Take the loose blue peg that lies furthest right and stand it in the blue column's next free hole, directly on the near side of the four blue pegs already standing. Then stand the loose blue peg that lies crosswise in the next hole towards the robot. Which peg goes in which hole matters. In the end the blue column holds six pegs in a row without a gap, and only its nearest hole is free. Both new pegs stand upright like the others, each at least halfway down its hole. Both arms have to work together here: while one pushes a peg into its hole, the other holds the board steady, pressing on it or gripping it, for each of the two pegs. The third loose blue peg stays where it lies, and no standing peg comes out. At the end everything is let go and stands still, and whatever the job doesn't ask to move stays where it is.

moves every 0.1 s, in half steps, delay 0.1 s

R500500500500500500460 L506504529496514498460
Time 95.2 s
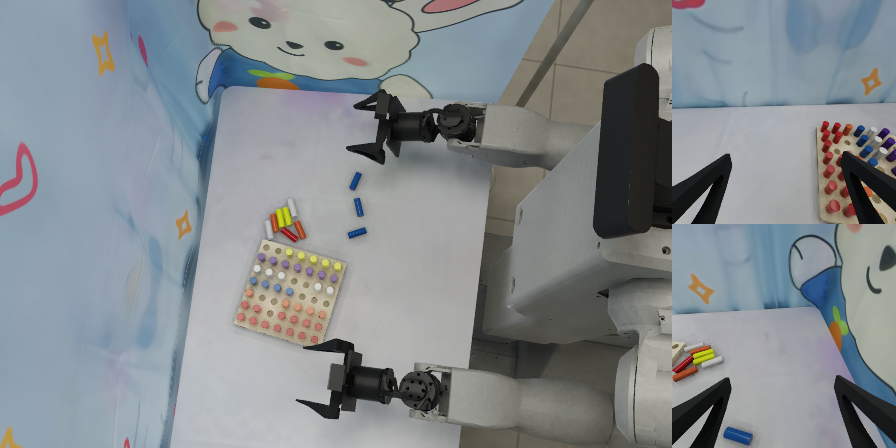C575 R507818382409539516518501598089e662802347 L483809260407533515516500599089e640803239

R503502499501500498460 L513510560494530495460
R503502499501500498460 L510510547493524496460
R501502498500500500460e505498518 L508508539492522498469
R501502498500498500462e506498521 L510510554491528496485
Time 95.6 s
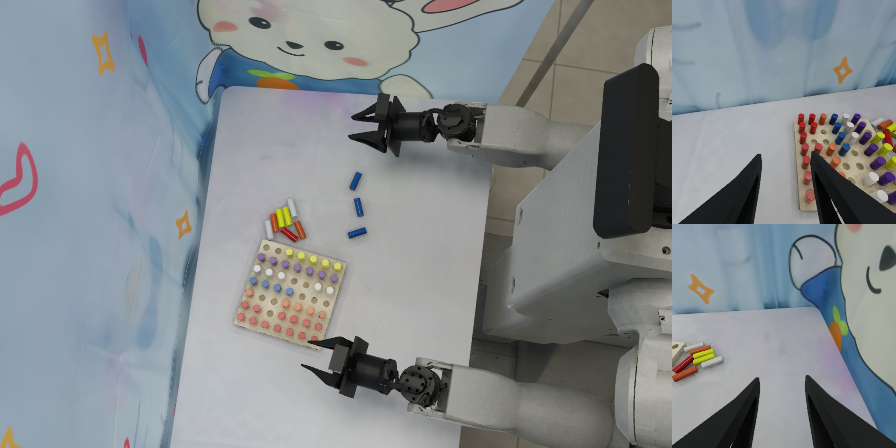C575 R507818382409539517519502598023e662802347 L485811269411535528531503595029e639803232

R502502496501498498478 L509508546493524496500
R503500504 L506508543492524498500
L510514554491528496500
L508512544493524496500
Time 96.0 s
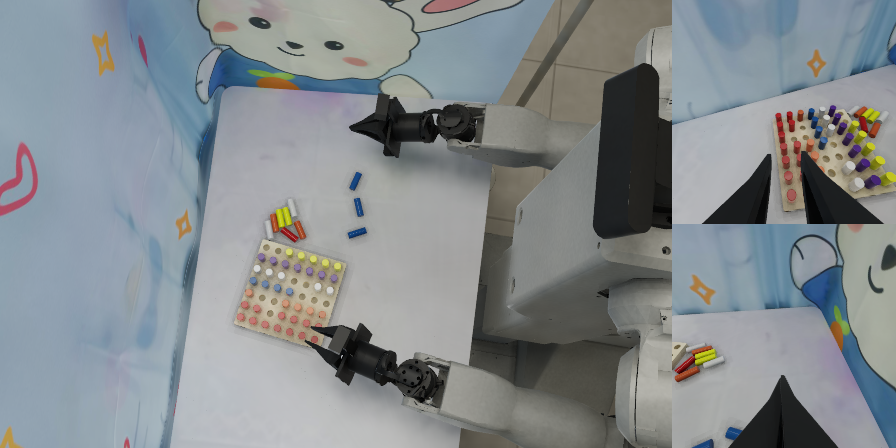C575 R507818382409539516518502598000e662802348 L487812281420540544550506586024e634803225

L506508543492524498500
Re503500517 L510512554490528497500
Re503500517 L506510543493522496500
L504508542495522497500
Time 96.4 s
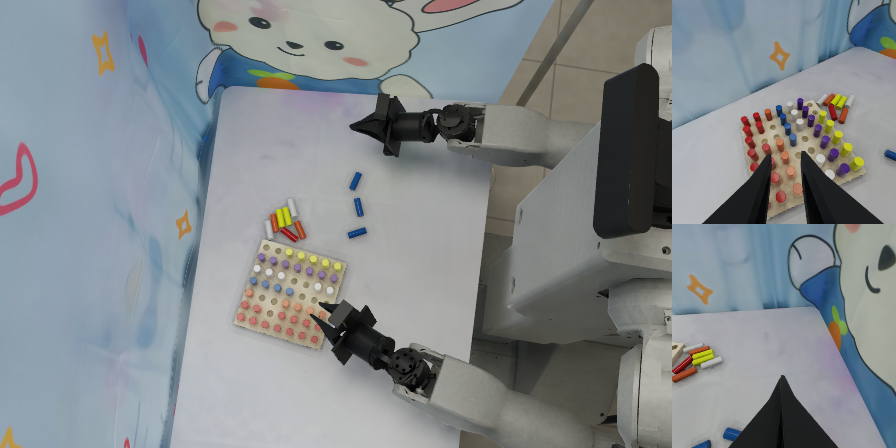C575 R507818382409539516518501598000e662802349 L490814291429544555564509576024e627804218

L508512553493528496500
L506514543492524498500
L502508541492524498500
L506514552490528497500
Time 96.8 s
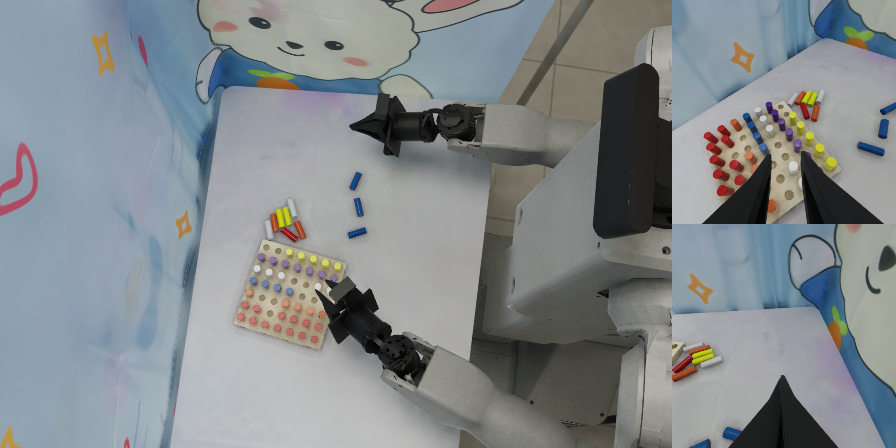C575 R507818382409539516518501598000e663802350 L492816301440547564576510564024e618804213

L506514543493522496500
L500508540494522499500
L505516549492528498500
L505514540495524497500
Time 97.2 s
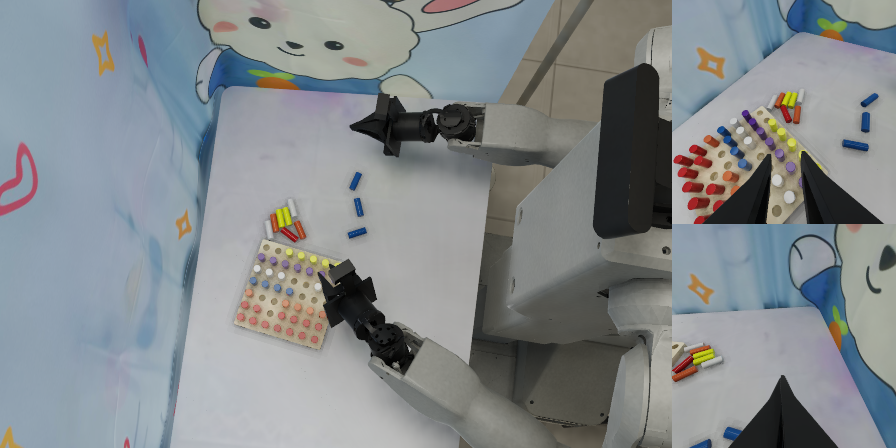C575 R507818382409539516518501598000e663802350 L495820313457553573589510545024e606805210

L497510538494522499500
L504516551492528498500
L506516543492522498500
L496508540494520499500
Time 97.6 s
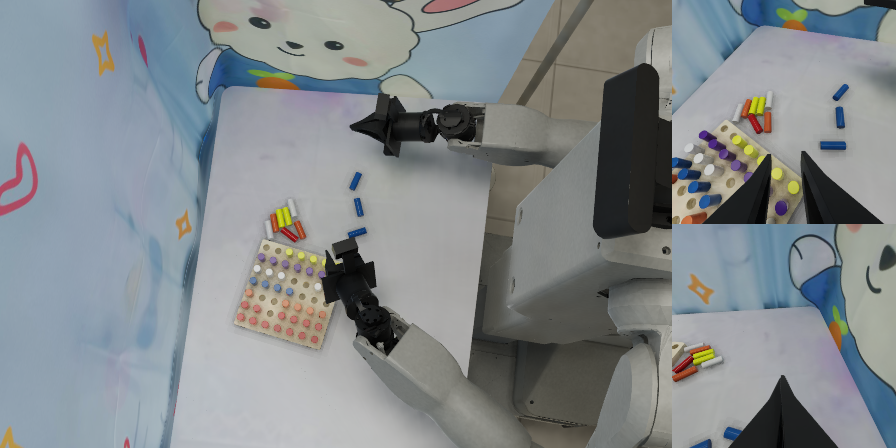C575 R507818382409539516518501598000e663802350 L498822321470557577595509530024e595805209

L504516551492528498500
L503516544495524497500
L495510542496522500500
L501518552494528499500
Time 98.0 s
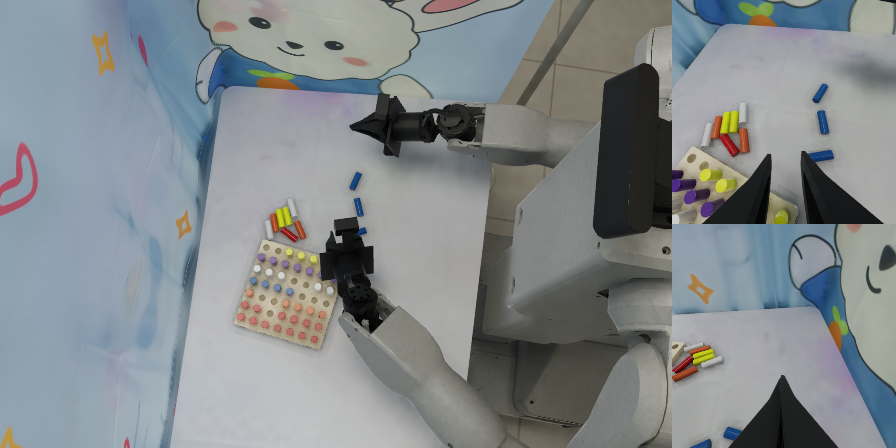C575 R507818382409539516518501598000e663802350 L499825330485561578599508513024e582805211

L503518544495522497500
L496510545496522500500
L504518555495528497500
L505520545495522497500
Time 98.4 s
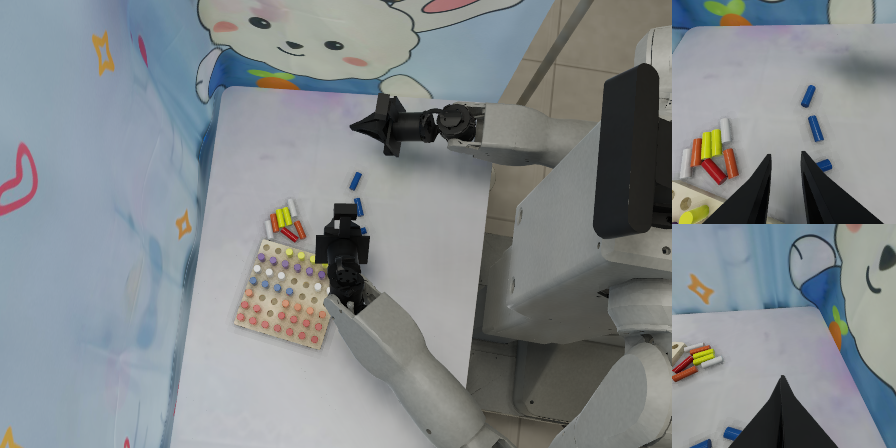C575 R507818382409539516518501598000e663802350 L502830338500565576600506495024e573804215

L499514548496522498500
L509520551496528498500
L502524541494522499500
L499514539497518501500
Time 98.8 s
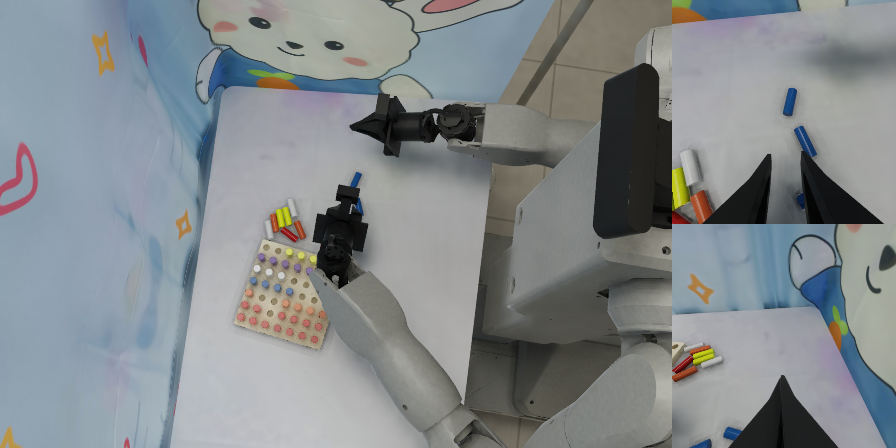C575 R507818382409539516518501598000e663802350 L505837346515568571597502477024e563803221

L509516536498520499500
L501520530496516498500
L505516527498514499500
L505512522500512500500
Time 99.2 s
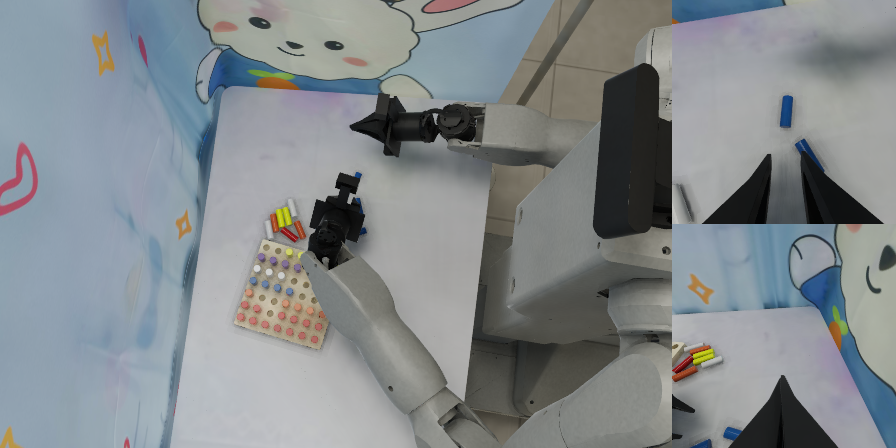C575 R507818382409539516518501598000e663802350 L506840352525570567594500465024e556802227

L503506517500506500500
L503506512
L503508512
L506510514
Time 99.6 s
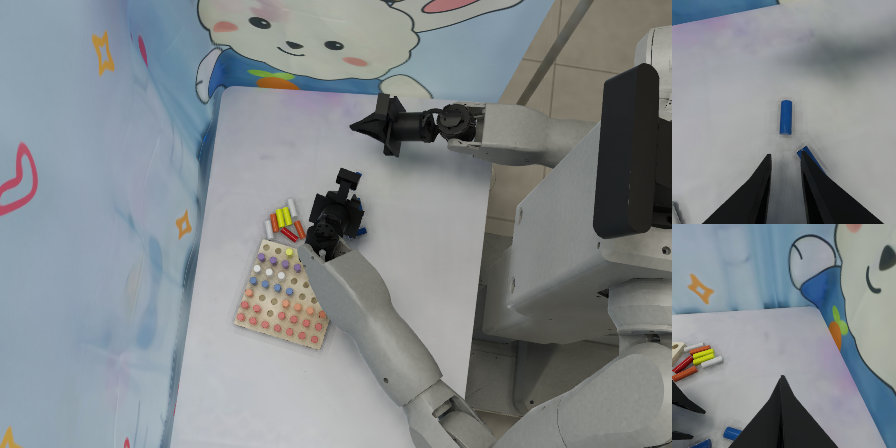C575 R507818382409539516518501598000e663802350 L506842354527570566593500462024e555802230

L507512517
L506510516
L505506512
L503502508
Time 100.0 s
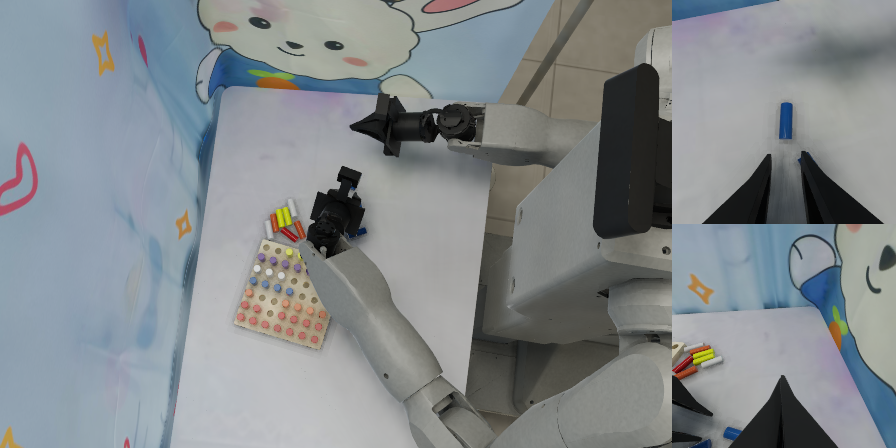C575 R507818382409539516518501598000e663802350 L507844355527570566593500462024e555802231

L504500506
L502500505
L502500505
L502500505
L502500505
hold
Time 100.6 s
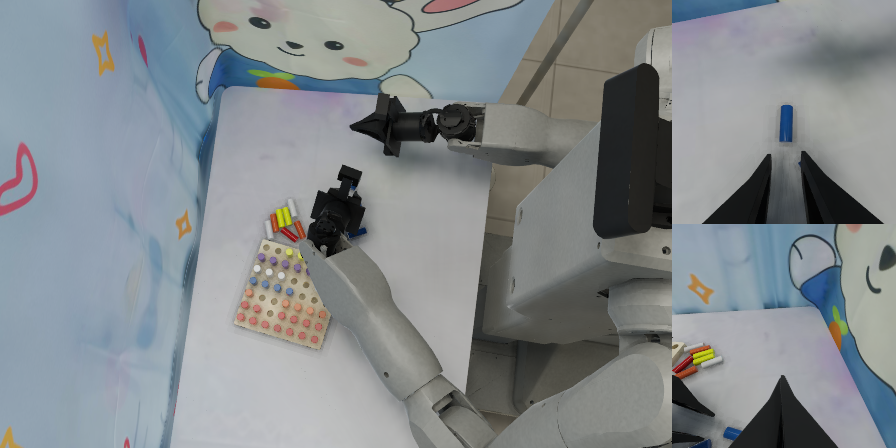C575 R507818382409539516518501598000e663802350 L507843356527570566593500462024e555802232

hold
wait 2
L505510512500504500500
L507516521500506500500
L510518525501506498500
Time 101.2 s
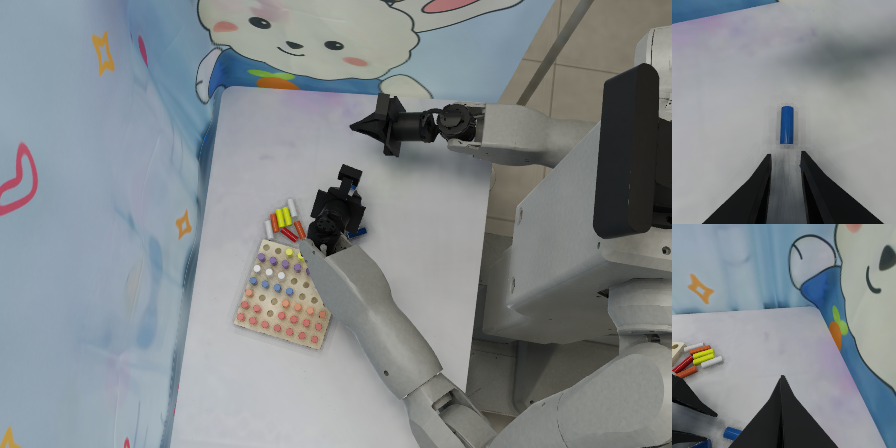C575 R507818382409539516518501598000e663802350 L508846357528570566592500461024e555803233

L507510521
L505510513
L505510509
L503512508
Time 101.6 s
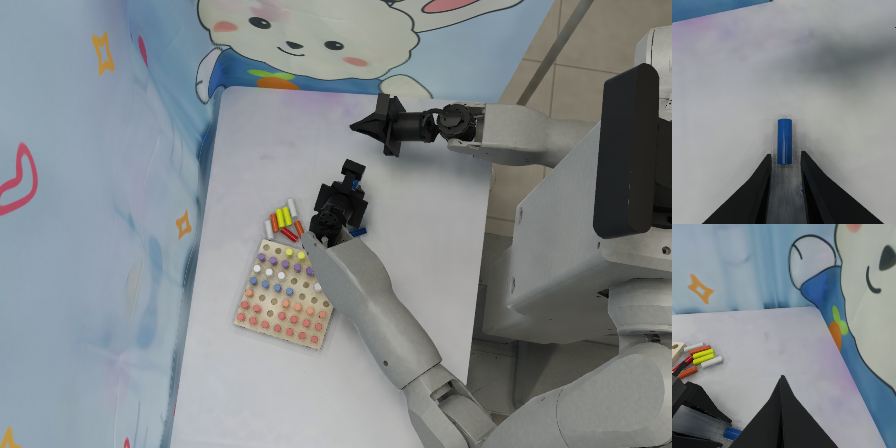C575 R507818382409539516518501598000e663802350 L509848361529569566591500459024e555803237

L507512508
L506512510
L505508507
L503504504
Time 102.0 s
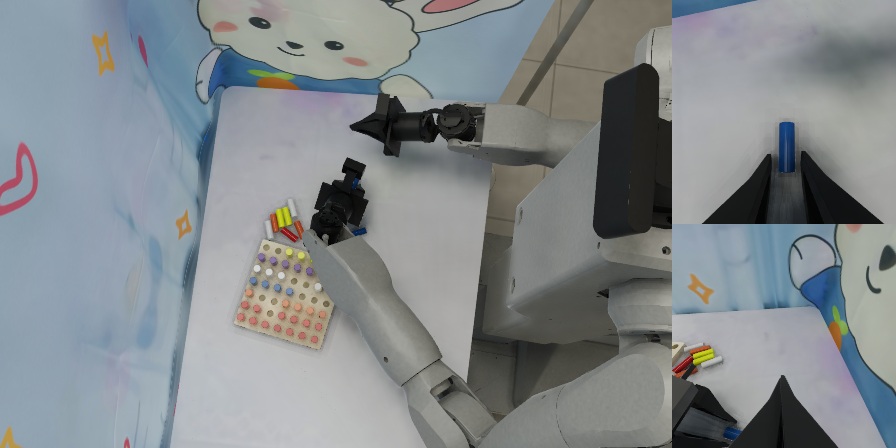C575 R507818382409539516518501598000e663802350 L509850362529569566591500459024e556803238

hold
hold
hold
L502500501500500500476
L501502498498500499476
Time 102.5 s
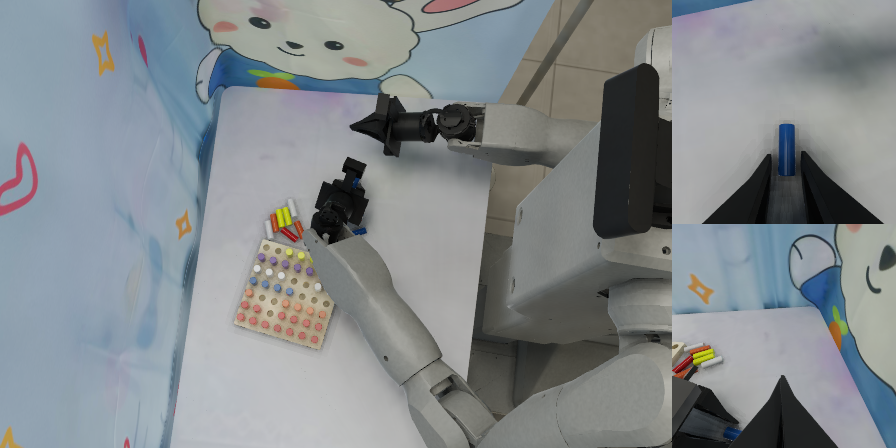C575 R507818382409539516518501598000e663802350 L509850362529569566591500459012e556803238

L500502500498500499488
L502500501500500500489
L503502499500500500489
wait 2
L498480499
L500460500
L498448495506512510490
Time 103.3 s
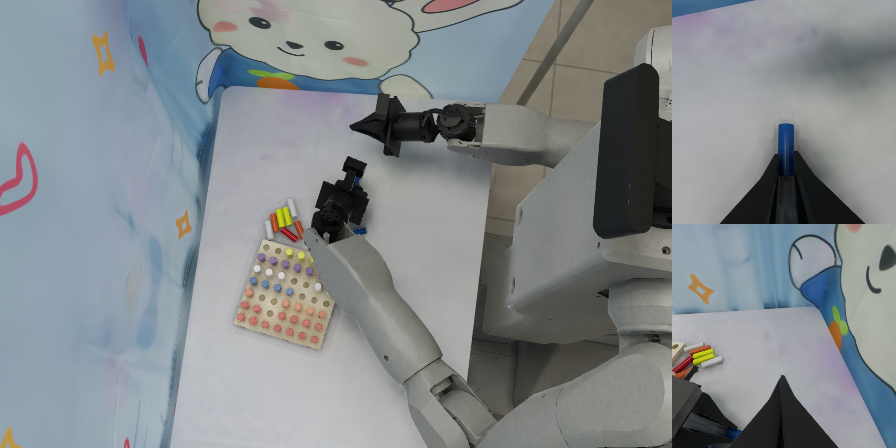C575 R507818382409539516518501598000e663802350 L511848363530570565591500459012e555803238

L495450488515526519490
L482456473516528526490
L477462464514526527490
L478466458513524528490
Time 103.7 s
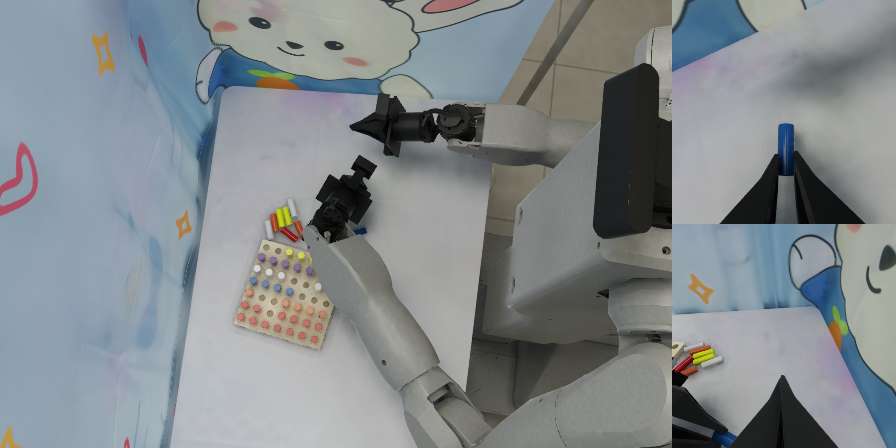C575 R507818382409539516518501598000e663802350 L510839360532567567581518444012e552801233

L476466457512524530490
L478470454511522532490
L477472451510520534490
L477474447509518536490
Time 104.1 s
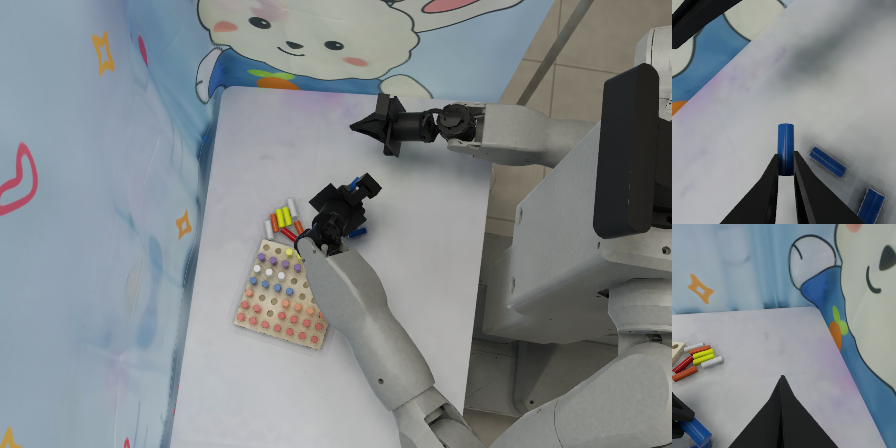C575 R507818382409539516518501598000e663802350 L506833352528568568565539435012e549797223

L476476444508518537490
L476478444507516537490
L476480444502514537490
L476480444500512538490
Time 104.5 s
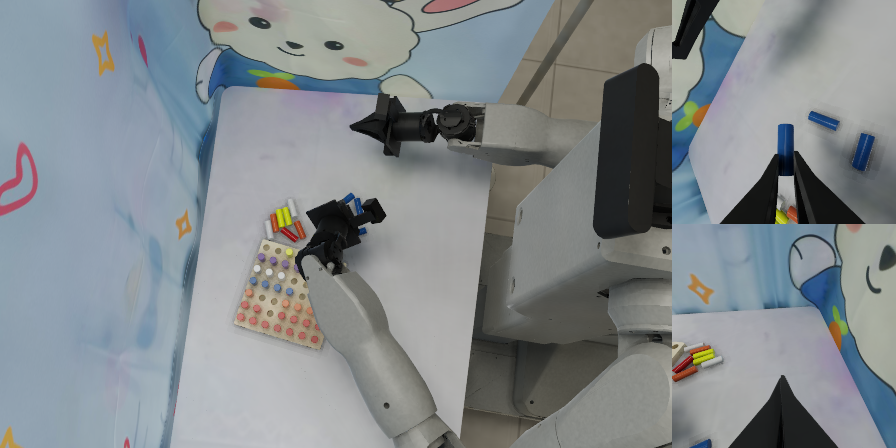C575 R507818382409539516518501598000e663802350 L502829342517571568544557430012e548793212

L476480444499510539490
L476482444496508540490
L477486442494508539490
R479498479500496504500 L482490449492506534490
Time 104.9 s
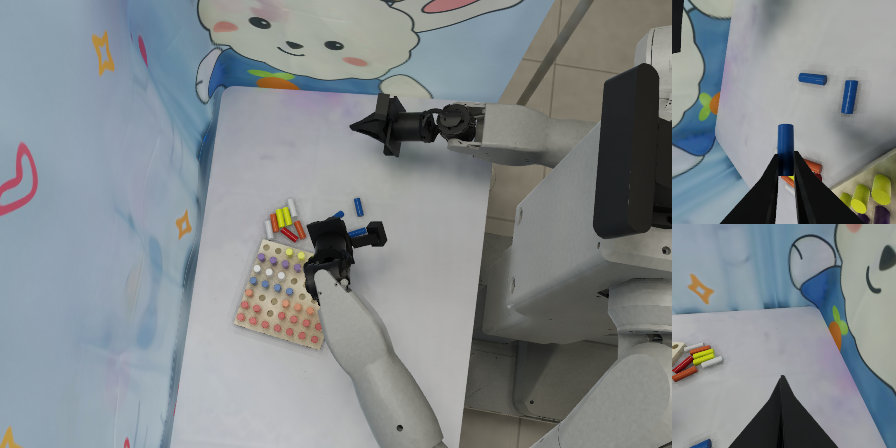C575 R507818382409539516518501598000e662803350 L497825333500575566521565427012e548788202

R457496457501494507500 L486494455492504530490
R448494448501492507500 L489494463492504525490
R444488451500486513500 L491496464490504524490
R445490453502480519500 L487496463490502526490
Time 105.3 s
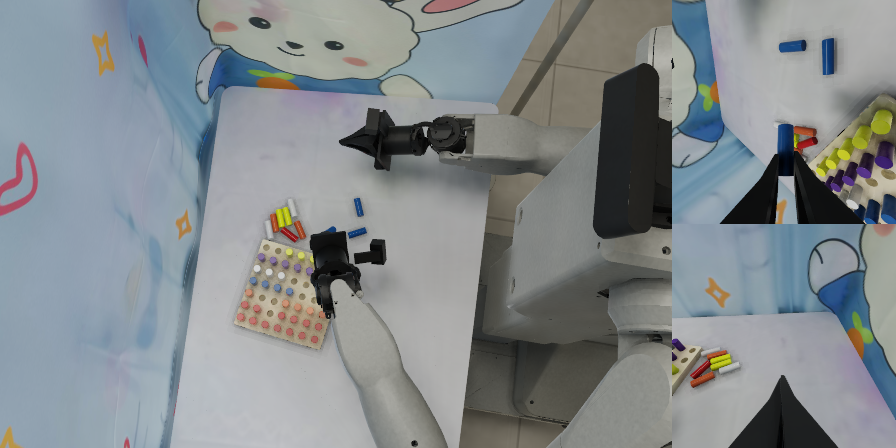C575 R499816372406533510512503599000e658804351 L494824325487578561506562422012e549784195

R454500458504480515500 L488496465491502522490
R455506456505478509500 L489498468490502520490
R451502454505478507500 L489500468489502522490
R445502449505476507500 L489498468489502523490
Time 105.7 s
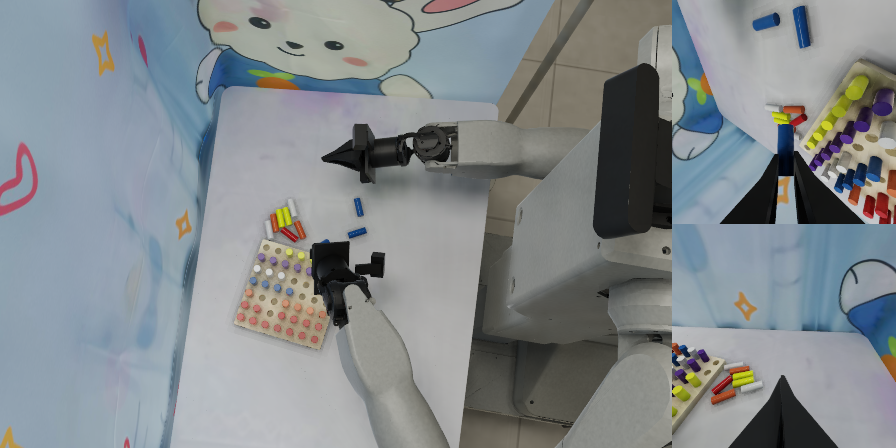C575 R490817362404526496496501600000e651807355 L491823319475579556494557418012e550781191

R462498468505484504500 L493498477493500514490
R463504471503484499500 L492500476491500514490
R458512462503482495500 L490500475487500518490
R449518444504476491500 L488500470485502522490
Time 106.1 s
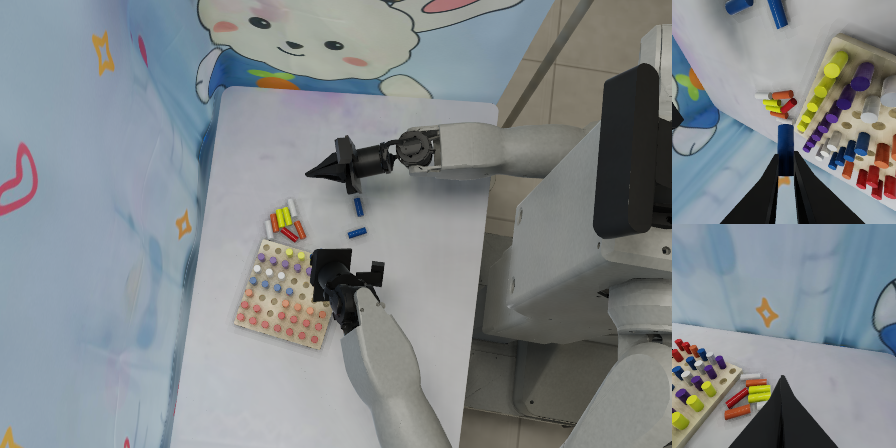C575 R483819353405526484483500599000e643809360 L489824315465579550487549414012e550780188

R461504466502484496500 L492498480492500512490
R464506474502486492500 L489500477489500514490
R462520464501482485500 L485502471483500521490
R464528456502480483500 L487500472483502521490
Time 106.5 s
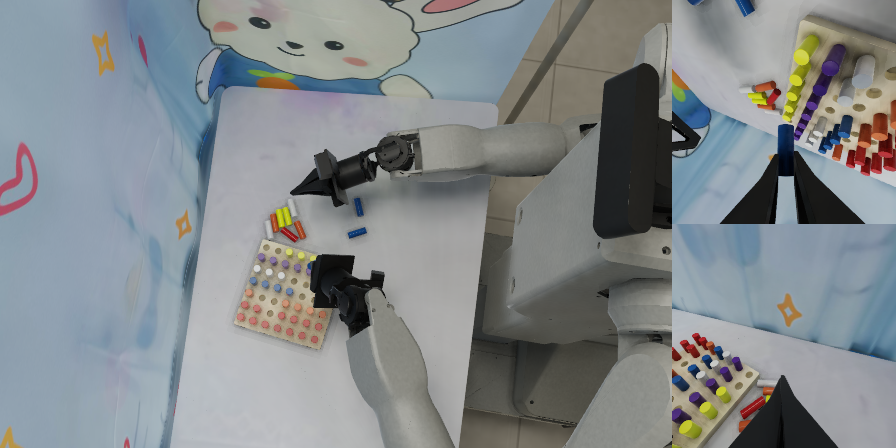C575 R476823344410534471470501595000e633811364 L488824310456579543480539410012e551779186

R458520459500480482500 L486504469481502522490
R459528460498478477500 L479504465476502526490
R470520474499484484500 L487502476485502517490
R471522477498486481500 L488506479483502516490
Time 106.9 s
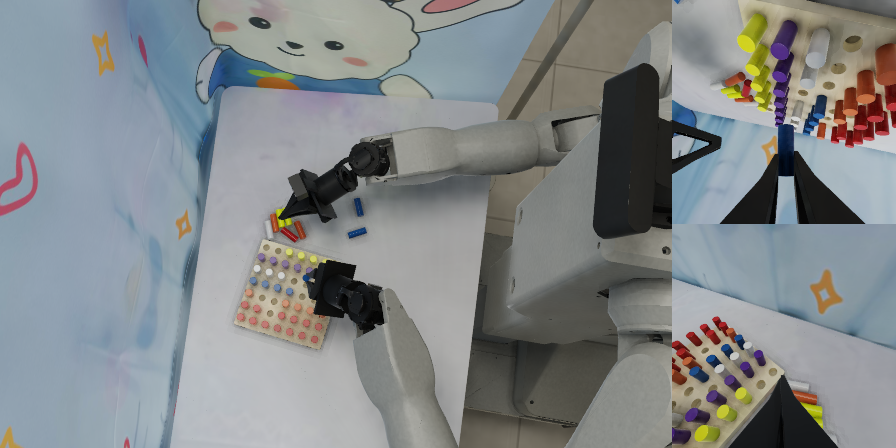C575 R470827336420544460458507591000e622812367 L485826305446577534475524406012e551778185

R476532471495484473500 L485512472476502522490
R482530478497488479500 L487508480483502516490
R477514487496490485500 L491518487486502511490
R481518484495488482500 L487524485483502512490
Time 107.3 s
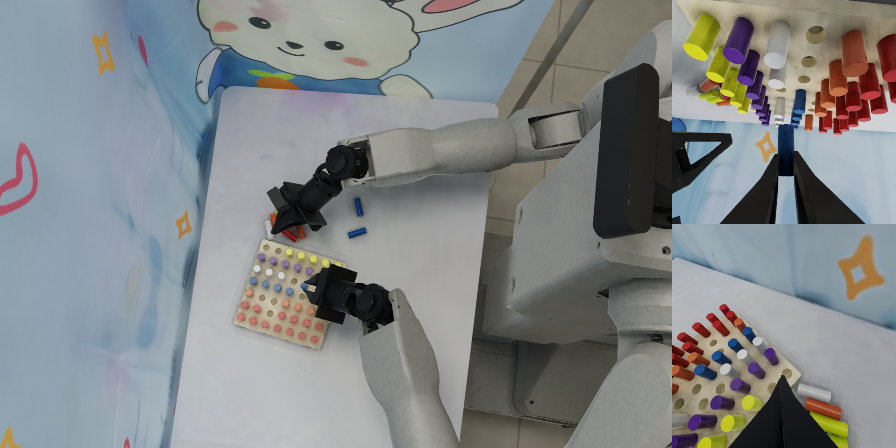C575 R466832330431553450451517586000e610811370 L484828301437574526471509405012e551777185

R488532483495488478500 L483524485484502514490
R486512493498494490500 L493516496492502507490
R489510499 L497512501
R494514499e493498510 L499514502
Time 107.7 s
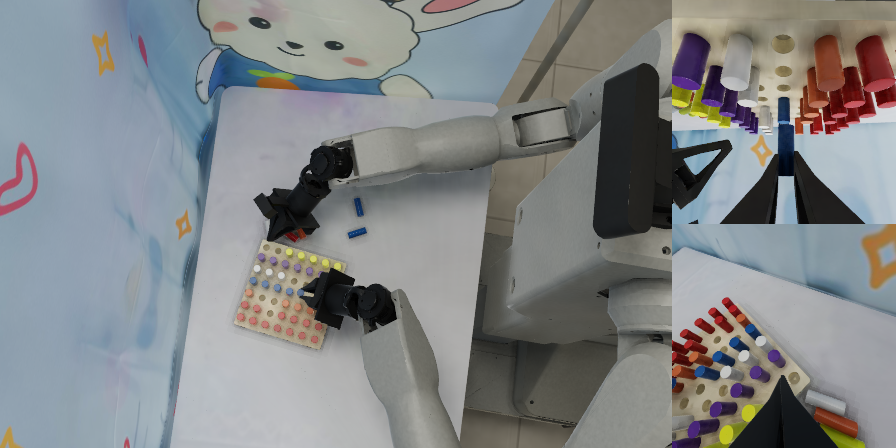C575 R464837328440559446448523582000e605811371 L482832299433571521470499405012e551778186

R497520496e496498509 L499516502
R499520497 L498514499
R495514502 L499514502
R494514499 L502516501
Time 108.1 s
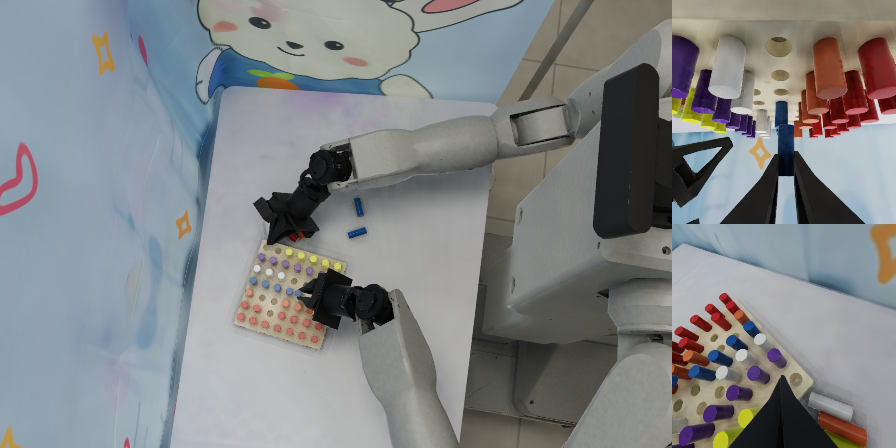C575 R464840326441559445448524582000e604810372 L481834299432571520470499405012e551779186

R495514497 L504518502
R495508496 L504510502
R495500496 L501504503
R496496498
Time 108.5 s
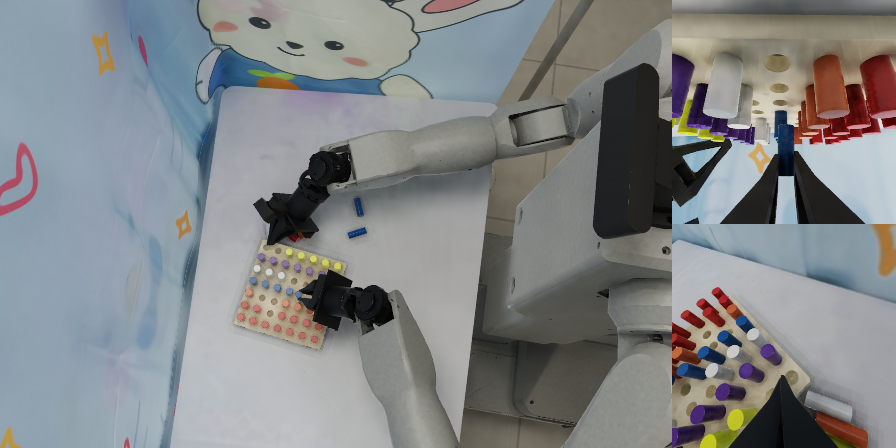C575 R464843327441559446448524582000e604810372 L481837299432571520470499405012e551779187

R496496498
R496498498
R497498496
R496498498
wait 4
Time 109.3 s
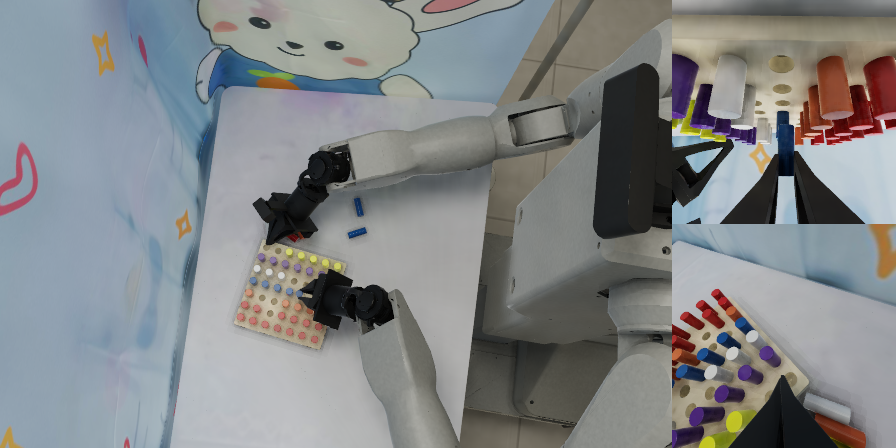C575 R464842327440559446448523582000e603810372 L481837299433571520470499405012e551779187

hold
R504512497 L502504501
R504522495 L504506500
R507528495 L504508500
R507524495 L504506502
R506520496 L504506502
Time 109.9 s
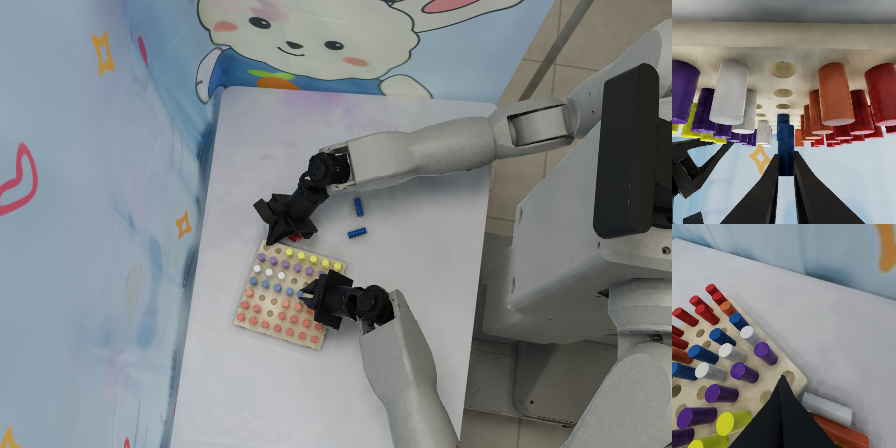C575 R464845327440559446448523582000e604810372 L481838299433571520470499405012e552780187

R506516496 L504506502
R508516497 L502508501
R509518495 L503510499
R509520495 L504508502
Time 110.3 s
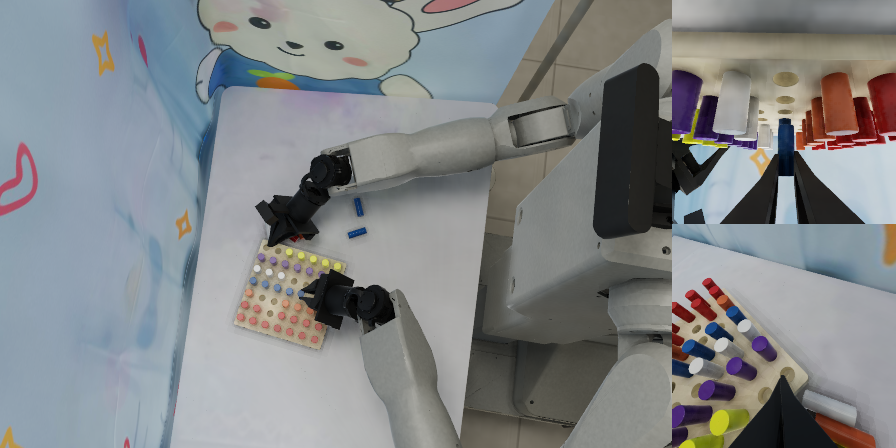C575 R464847327439558446448523582000e604810372 L482839299433571520470499405012e552780187

R511518496 L502504501
R511516496
R511516496
R510518498
